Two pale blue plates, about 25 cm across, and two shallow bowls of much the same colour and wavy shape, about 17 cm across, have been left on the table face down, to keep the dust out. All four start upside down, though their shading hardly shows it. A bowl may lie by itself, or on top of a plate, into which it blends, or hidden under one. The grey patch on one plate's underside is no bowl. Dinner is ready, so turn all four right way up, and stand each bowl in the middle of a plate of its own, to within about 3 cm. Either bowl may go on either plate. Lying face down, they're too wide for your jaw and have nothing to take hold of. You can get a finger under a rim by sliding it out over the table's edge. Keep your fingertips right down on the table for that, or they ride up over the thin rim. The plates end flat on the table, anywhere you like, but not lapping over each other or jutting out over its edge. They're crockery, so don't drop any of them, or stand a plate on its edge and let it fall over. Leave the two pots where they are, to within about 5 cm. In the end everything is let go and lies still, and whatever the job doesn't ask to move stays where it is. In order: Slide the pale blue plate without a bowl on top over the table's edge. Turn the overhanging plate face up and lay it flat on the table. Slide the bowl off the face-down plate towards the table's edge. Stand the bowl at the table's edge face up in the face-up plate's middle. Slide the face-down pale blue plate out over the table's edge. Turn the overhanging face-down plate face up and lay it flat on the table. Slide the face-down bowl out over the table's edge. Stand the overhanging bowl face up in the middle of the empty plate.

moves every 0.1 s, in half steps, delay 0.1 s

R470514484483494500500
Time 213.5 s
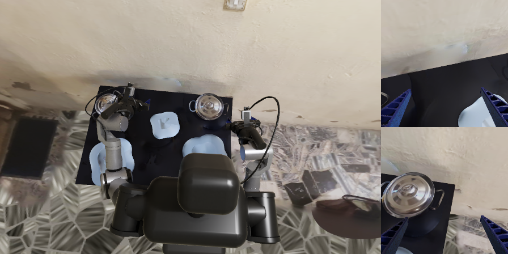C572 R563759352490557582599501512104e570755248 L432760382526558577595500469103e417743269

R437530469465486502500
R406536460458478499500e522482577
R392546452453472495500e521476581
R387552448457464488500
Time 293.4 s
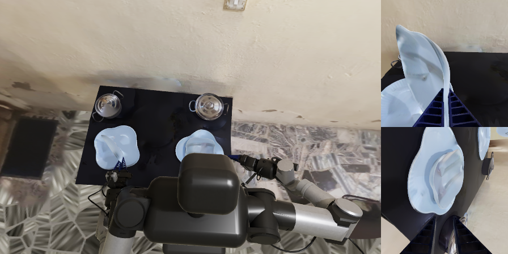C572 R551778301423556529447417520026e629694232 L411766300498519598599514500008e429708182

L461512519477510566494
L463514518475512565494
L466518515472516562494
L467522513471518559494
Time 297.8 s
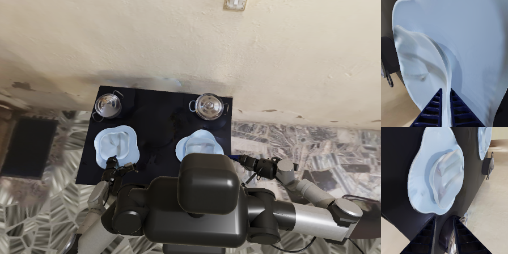C572 R551778301423556529447417520026e629694232 L392804307488567573509574433027e401715204

hold
hold
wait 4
L502490490
L504478478
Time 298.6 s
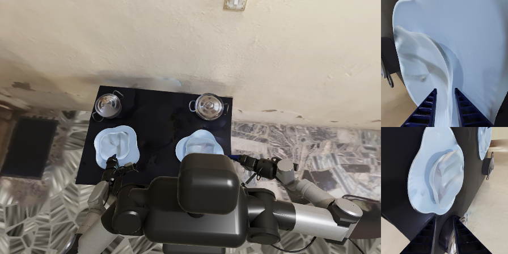C572 R551778301423556529447417520026e629694232 L392803305488568573509574433029e402712202

L503468469
L505462465
L506446468
L504432472
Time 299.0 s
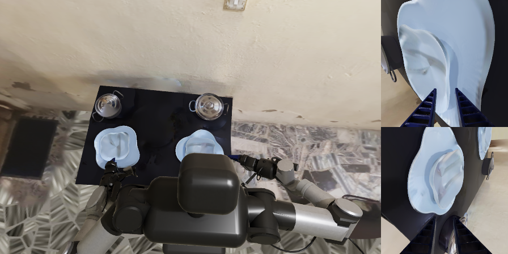C572 R551778301423556529447417520026e629694232 L393794298488568572510573433029e403702196

L505410476
L505396476
L505416481
L505444482
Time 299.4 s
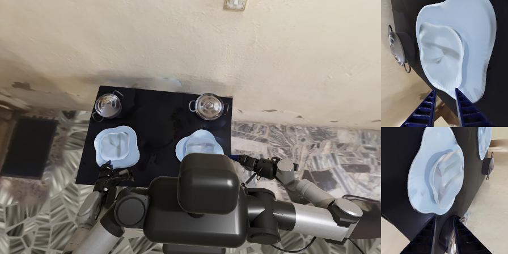C572 R551778301423556529447417520026e629694232 L394778293488568572509573433029e405689192

L503472493
L500490500
L500496504
L499496504
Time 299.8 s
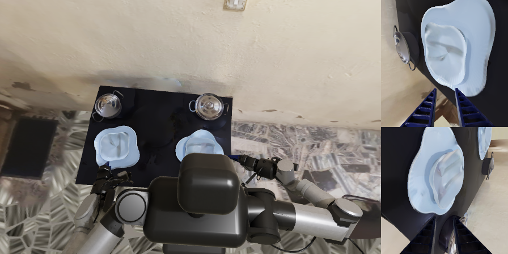C572 R551778301423556529447417520026e629694232 L394776292488568572509573433029e407684191

L499496504
L499496504
hold
hold
hold
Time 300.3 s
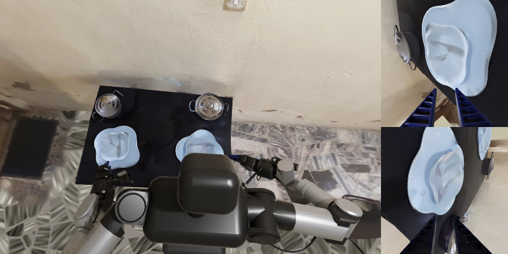C572 R551778301423556529447417520026e629694232 L394775292488568573509574433029e407684191

hold
hold
hold
hold
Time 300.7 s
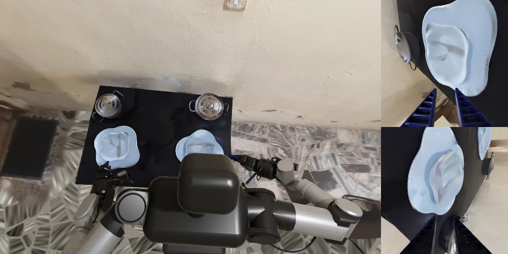C572 R551778301423556529447417520026e629694232 L394775292488568573509574433029e407684191

hold
hold
hold
hold
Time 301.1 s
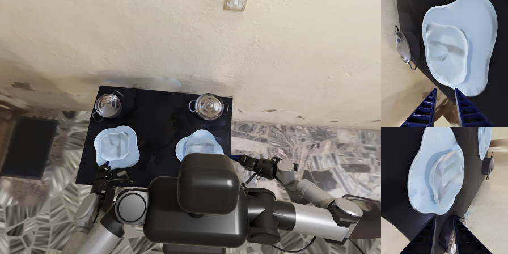C572 R551778301423556529447417520026e629694232 L394775292488568573509574433029e407684191

hold
hold
hold
hold
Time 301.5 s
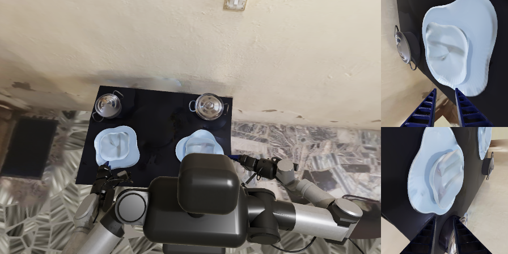C572 R551778301423556529447417520026e629694232 L394775292488568573509574433029e407684191

done
